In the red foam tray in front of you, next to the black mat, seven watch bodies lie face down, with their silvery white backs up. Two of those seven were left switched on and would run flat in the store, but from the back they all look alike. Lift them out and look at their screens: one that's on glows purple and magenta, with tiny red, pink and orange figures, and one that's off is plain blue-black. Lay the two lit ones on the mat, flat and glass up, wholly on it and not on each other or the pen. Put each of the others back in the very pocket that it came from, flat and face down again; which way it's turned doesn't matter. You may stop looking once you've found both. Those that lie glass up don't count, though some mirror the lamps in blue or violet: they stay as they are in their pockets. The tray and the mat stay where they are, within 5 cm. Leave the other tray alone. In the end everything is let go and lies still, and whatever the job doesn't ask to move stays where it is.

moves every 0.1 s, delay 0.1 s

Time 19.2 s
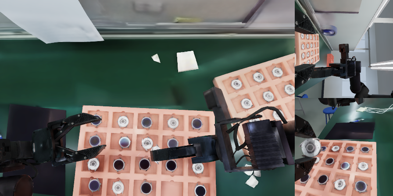C576 R507636249423563486562578508041e609573206 L477626259597490522522500402063e420585182

R485470542499496517490
R486473537499496515490
R488478532499497512490
R494488519500498506490
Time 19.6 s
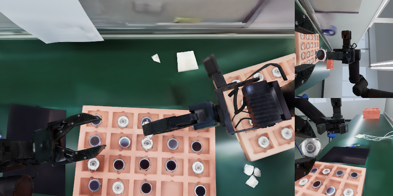C576 R502626262413545481544589509041e604576218 L477626259597490522522500402063e420585182

R498497507e502496509
Re504496502
R501501499
hold
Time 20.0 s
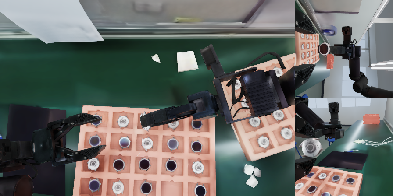C576 R501624265412542480541591509041e603576222 L477626259597490522522500402063e420585182

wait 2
R503505494500501497490
R505511489501502494490
R509519480501503489490
R511523475501504486490
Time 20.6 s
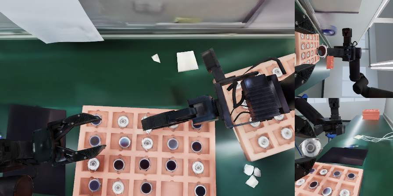C576 R503628262416551483550586510041e605575218 L477626259597490522522500402063e420585182

R508517479500502491490
R507516479500502491490
R511522478502504486490
R509519475501503489490
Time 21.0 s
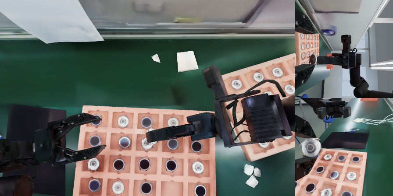C576 R506635255424563487563577509041e608574211 L477626259597490522522500402063e420585182

R509520475500502489490
R511524475501503486490e506494481
R509519476501503488490
R508519473500502489490
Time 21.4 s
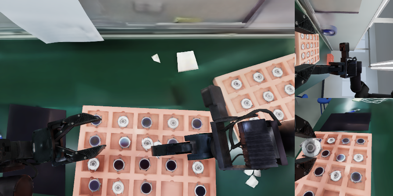C576 R510644247436577492576564507041e611572203 L477626259597490522522500402063e420585182

R510523473501503486490
R508519474501503489490
R505517473500503490490
R510522474501504486490
